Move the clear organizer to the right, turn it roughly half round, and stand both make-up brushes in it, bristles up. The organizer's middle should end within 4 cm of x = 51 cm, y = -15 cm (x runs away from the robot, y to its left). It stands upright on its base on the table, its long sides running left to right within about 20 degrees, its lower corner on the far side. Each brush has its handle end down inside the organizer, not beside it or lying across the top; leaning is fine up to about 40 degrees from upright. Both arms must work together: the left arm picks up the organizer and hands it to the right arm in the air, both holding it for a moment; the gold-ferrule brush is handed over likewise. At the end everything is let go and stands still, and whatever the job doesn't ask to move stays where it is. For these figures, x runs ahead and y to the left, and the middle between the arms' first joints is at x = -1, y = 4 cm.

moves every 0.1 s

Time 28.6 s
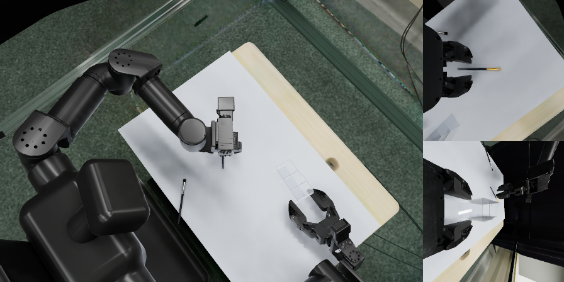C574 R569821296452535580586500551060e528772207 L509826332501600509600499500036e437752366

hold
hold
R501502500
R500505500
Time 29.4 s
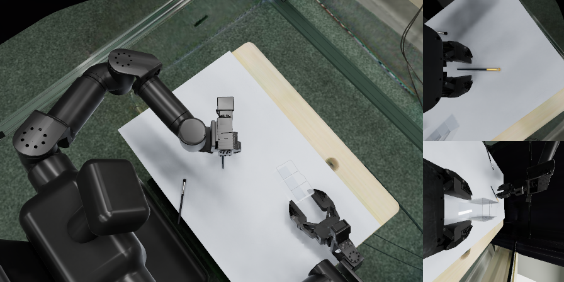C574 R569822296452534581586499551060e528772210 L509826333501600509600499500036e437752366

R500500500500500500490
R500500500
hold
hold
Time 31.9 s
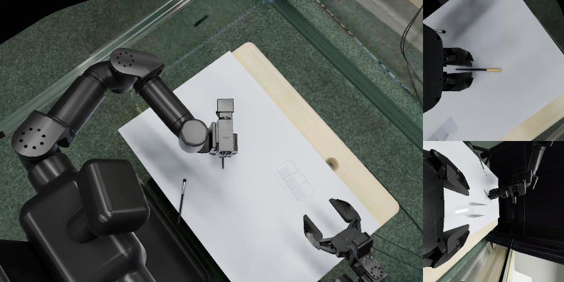C574 R575801286453534581586499551083e530764196 L508829332500600509600500500017e438750366

L501506500
L500507500
L500506499
L500505498
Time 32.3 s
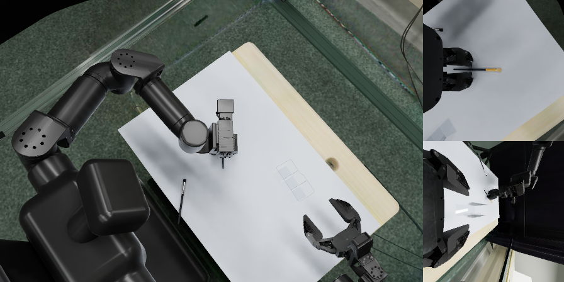C574 R575801286453534581586499551083e530764196 L509831333500600509600500500017e438750366

L500505498
L500506499
L500506499
L500500500
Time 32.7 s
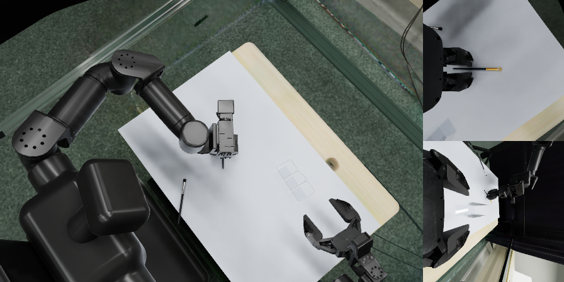C574 R575801286453534581586499551083e530764196 L509831332500600509600500500018e438751366

L500500500
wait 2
L500501500500500500482
L500501500500500500482
L500501500500500500488
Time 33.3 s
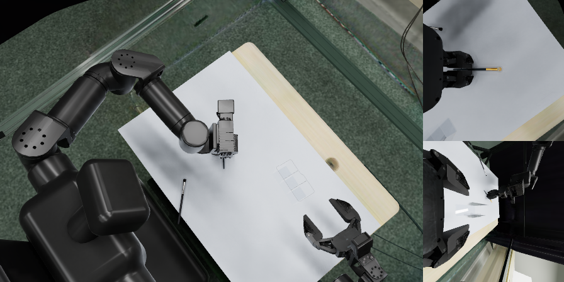C574 R575801286453534581586499551083e530764196 L509831332500600509600500500005e438750366

L499500500500500500495
L499500500500500500495
L500500500500500500495
L500482500
L500465500
L504472500
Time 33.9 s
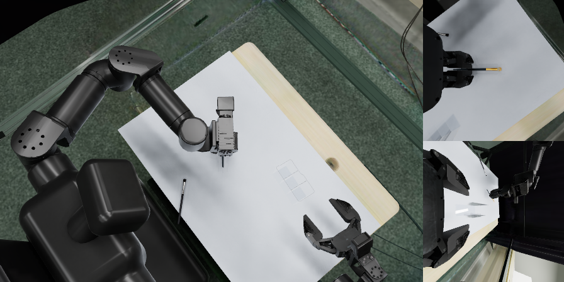C574 R575801286453534581586499551083e530764196 L508825332499600509600501500005e438748367

L503490501
hold
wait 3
R497496501499500501500 L499498499501501499495
R495491502497499503500 L500497500502503498495
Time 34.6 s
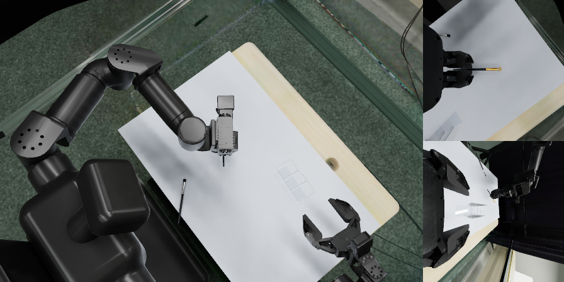C574 R574800286452535580586502551083e530763196 L509822332501599510600499499005e438746368

R490484505495498505460 L500493501503505496495
R486478508494498507460 L500489501504507494495
R480482516493498507460 L500487501505510493495e495480508
R476490523493498507472 L500486501506511493495e495476508
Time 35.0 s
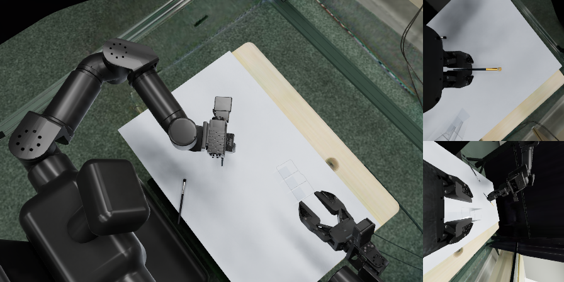C574 R568794291447537576584516551044e532759194 L508818332511598515599491487005e435742370

R474496525493498507489 L499484503507511493495
R475498526493498507500 L499486502507511492495
R474498527494497508500 L499488501506511492495
R474498528494498508500 L499490500506511492495
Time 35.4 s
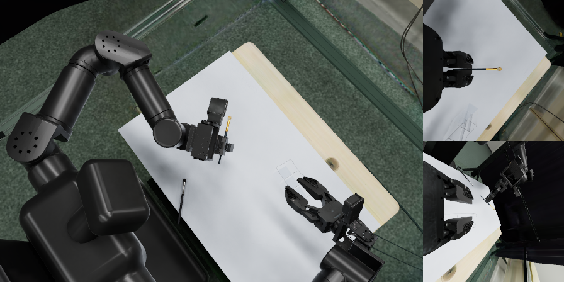C574 R559794300441537571581530551038e533759198 L508813333523595520595483472005e432736373

R475498527493498507500 L499491501506510492495e494480505
R475498526493498507500 L499492501506510493495e494478504
R476498527494498507500 L499491503507511493495
R476499527494498507500 L499492502507511492495
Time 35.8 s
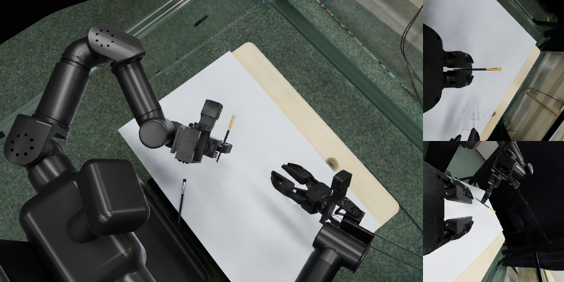C574 R548794310435537566575544549038e534760206 L508810333537590524587476456005e429730375

R476498527493498507500 L498493501506510493495
R476498526493498507500 L498493501506511493495
R477498526494499507500e498505530 L498492501506511492495
R477500526493499507500e496505531 L497492501506510493495
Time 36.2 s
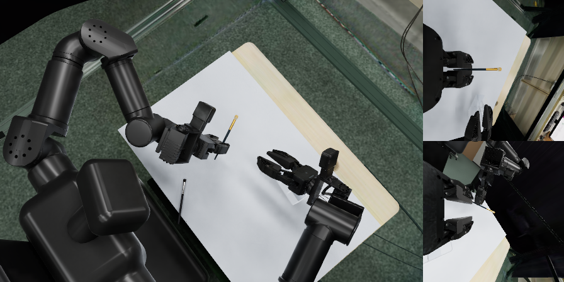C574 R536794322428536560567559545038e534761219 L507806333552582524574471439005e423726377

R477498527494499508500 L498491501506510493495
R478498527494499507500 L499490501506511492495
R479498524493499507500 L498492501506511493495
R480497522493498508500 L498494501506510493495
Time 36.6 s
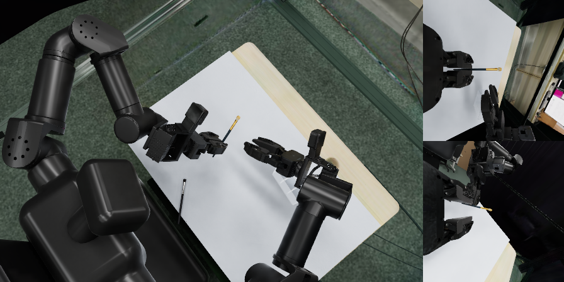C574 R527794333423533555559570540038e533760232 L507803333565573522560469426005e417724379

R484493518494498507500 L500494501506509493495
R486490514494499506500 L499495501505508495495
R490487510495500504500 L499494501503505496495
R491486508497500503500 L500493501502503497495e489501502
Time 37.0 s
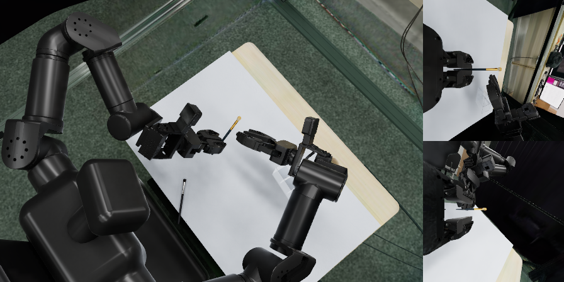C574 R520790338419531551552578535038e532757241 L507800333572567519550470419005e413723380

R491494508 L500496500
R489500509
R491502506
R493501505
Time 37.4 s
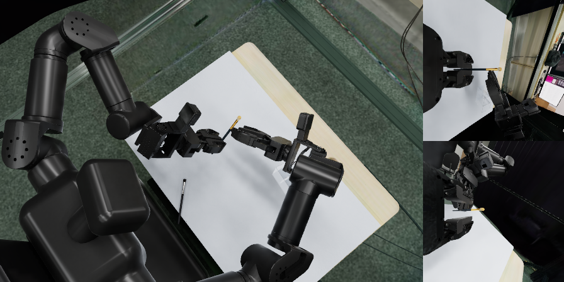C574 R517790340419530551551579534038e531758242 L507800333572566519549470418005e411723380

R494501505
R493500505
R494501505
R495500504
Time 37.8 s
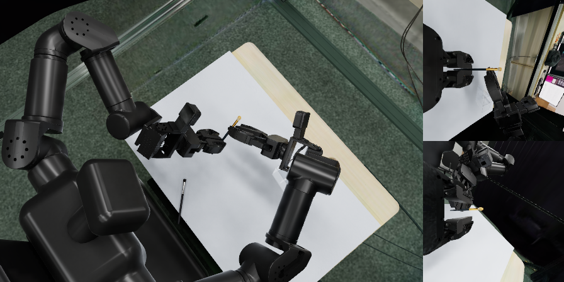C574 R515791342419530551551579534038e530759243 L507800333572566519549470418005e411723380

R495500504
R495500504
R495500504
R497500502501500499462
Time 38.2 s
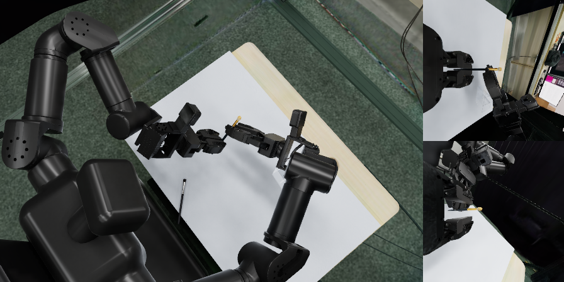C574 R513791343419531551551578535033e529760244 L507800333572566519549470418005e411723380

R499499501501500499462
R500498501500500500472
R501499501500500500491
R502499501500500500495
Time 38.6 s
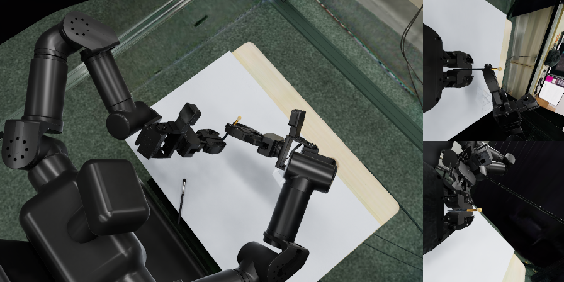C574 R512791343419530550551579535006e529760244 L507799333572566519549470418006e411723380

R501500501500500500495
R501500501500500499495
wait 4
L500500500500500500520
L500500500500500500520
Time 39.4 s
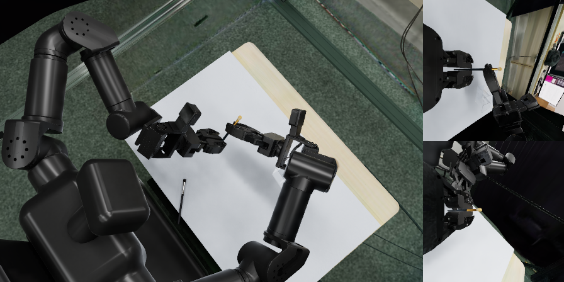C574 R512791343419531550552578535006e529760244 L507799333573566519549470418007e411723380

L500500500500500500516
L500499500500500500507
R500498498 L497497500
R502498497 L495494499
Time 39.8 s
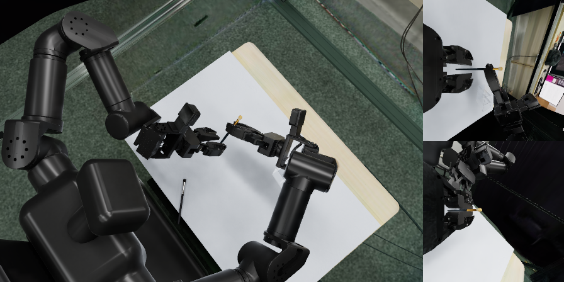C574 R513791344420531550552578535006e529760244 L506799333572566519549470418024e411723380

R511491490502501499495 L490490498500499501512
R519486483502502498495 L487487497499499501512
R523482480503504496495 L486490494498499502510
R522481480505505494495 L486495492498497503500
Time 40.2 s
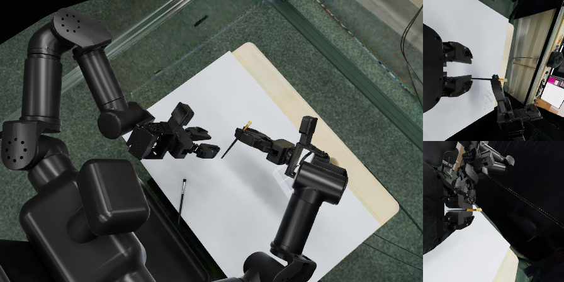C574 R521786337423533555557574535006e533758236 L500796331570569519552470420035e407722381

R523480480506505493495 L488502488496496504500e504511500
R522482479505505493495e509494468 L489509484494496505500e509516500
R522481479505505493495e508493468 L489512484493494507500
R523483479505505492495 L489512483492494508500
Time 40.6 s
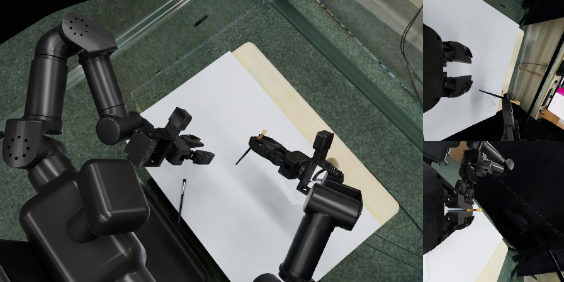C574 R531778329432537563568565535006e536757223 L495799325562577518560469427036e411726380

R522481480506504492495 L490511482492494508500
R522481480506504493495 L489512484492494508500
R524484479505505493495 L489512482492494508500
R525488478505506493495 L488512483493493508500
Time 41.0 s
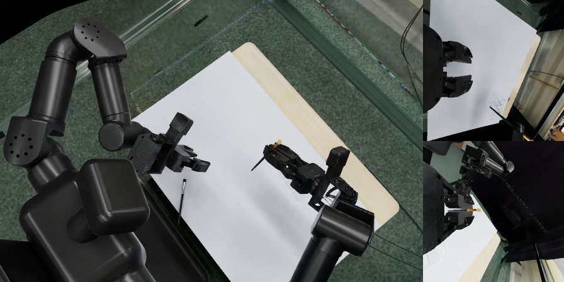C574 R541771320441538571577554535006e536755211 L490805319550585515571469437036e418730379

R525495477505505493495 L488511480493494508500
R525501477505505492495 L486512479492494508500
R525504477505505492495 L486512479492494508500
R525504477505505493495 L486513479492494508500
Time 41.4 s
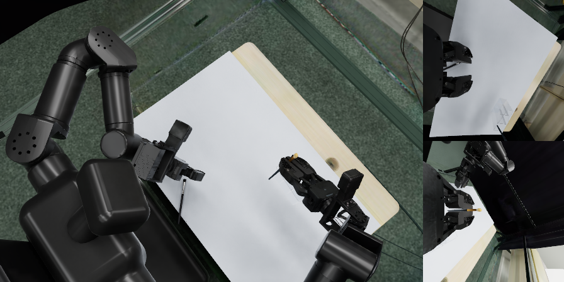C574 R551771311451539578585542533006e535755199 L484810311538592509580472447036e425736376

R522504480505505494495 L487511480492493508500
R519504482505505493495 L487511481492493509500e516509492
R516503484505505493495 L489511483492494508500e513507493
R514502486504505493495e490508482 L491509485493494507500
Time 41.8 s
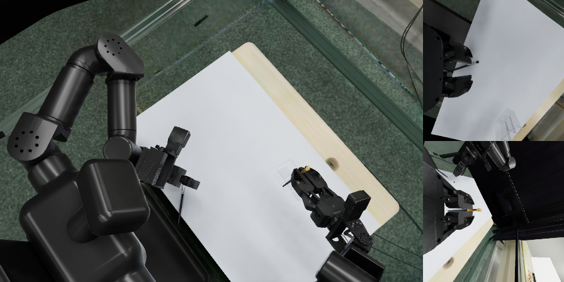C574 R560773304461538584591530529006e531757189 L479814304526597502588477458036e429741374

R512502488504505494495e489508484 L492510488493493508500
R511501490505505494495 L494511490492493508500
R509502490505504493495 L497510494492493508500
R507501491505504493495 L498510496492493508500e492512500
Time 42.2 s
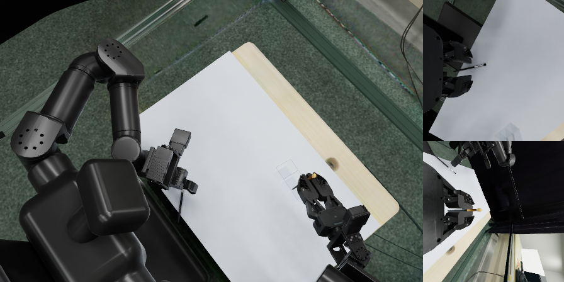C574 R565773300471535589595519524006e527759183 L476819300514599493594484469036e427748373

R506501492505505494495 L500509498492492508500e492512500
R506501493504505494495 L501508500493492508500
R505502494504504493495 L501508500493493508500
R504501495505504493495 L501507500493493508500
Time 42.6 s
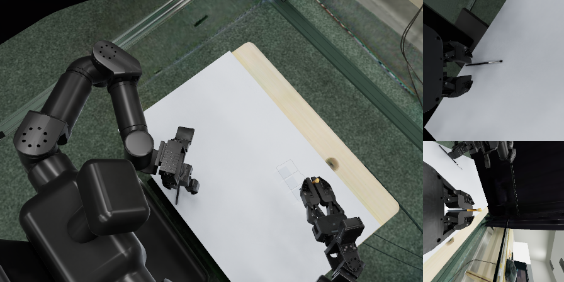C574 R567773298481531593598508518006e523760177 L475822299504598483598493479036e424753373

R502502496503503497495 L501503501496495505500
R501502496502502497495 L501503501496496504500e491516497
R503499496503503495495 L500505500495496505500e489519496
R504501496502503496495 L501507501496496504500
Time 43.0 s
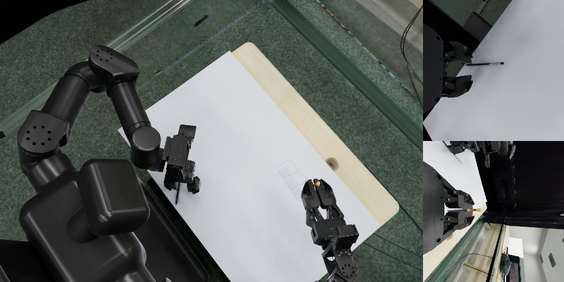C574 R569773297486528595599502514006e520761174 L475824299498597478599498485036e420758372

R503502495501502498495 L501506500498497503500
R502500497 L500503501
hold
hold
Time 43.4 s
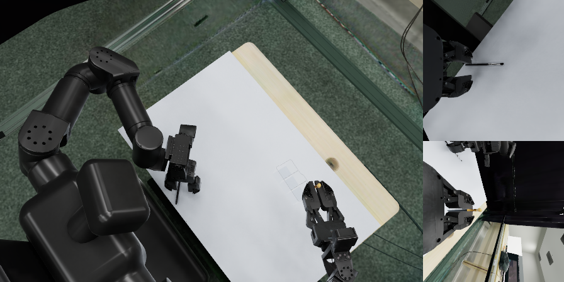C574 R569774296488527595599500513006e519761173 L475825299497597476599500487036e419760371

hold
L500500506
L499500512
L498500518
L498500520e479501505
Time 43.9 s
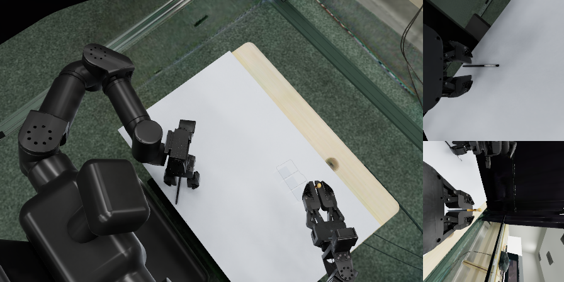C574 R570773296488527595599500513006e519761173 L475825304496597476599501487036e416759373

L499500519e480502504
L499501516
L499500514
L499500513
